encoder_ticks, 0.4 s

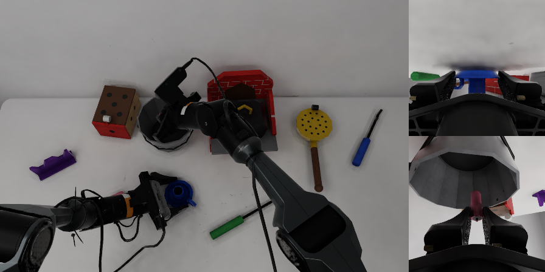R joints 33 142 -130 22 41 -31, 513 99 131, 41 56 -72, -80 60 2, 15. L joints -9 127 -46 65 -54 -15, 349 69 18, 33 -79 -51, 92 39 0, 72. Camera 143 -3 776, 44 0 -90, 0 -100 0
2428,3663,567,2293,2518,1696,15,1948,3492,1527,2790,1436,1873,72

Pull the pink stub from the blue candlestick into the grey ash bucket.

2423,3677,558,2286,2506,1708,36,1948,3492,1527,2790,1436,1873,31
